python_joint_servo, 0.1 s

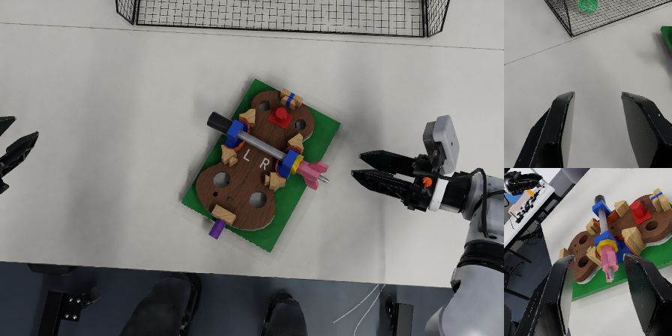R joints -72 -53 73 61 83 21 92, 334 -142 139, 13 97 -22, 76 -24 -61, 37. L joints 38 80 48 -9 -73 29 -30, 279 302 167, 81 -31 -50, -35 -94 1, 34. Camera 144 -33 823, 22 5 -97, 21 -98 0
right.servo_j([-1.254, -0.927, 1.268, 1.058, 1.448, 0.367, 1.601])
right.gripper.move(0.037)
left.servo_j([0.662, 1.397, 0.829, -0.164, -1.279, 0.500, -0.515])
left.gripper.move(0.034)

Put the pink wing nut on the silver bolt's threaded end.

right.gripper.move(0.038)
left.servo_j([0.673, 1.399, 0.857, -0.156, -1.276, 0.507, -0.510])
left.gripper.move(0.035)
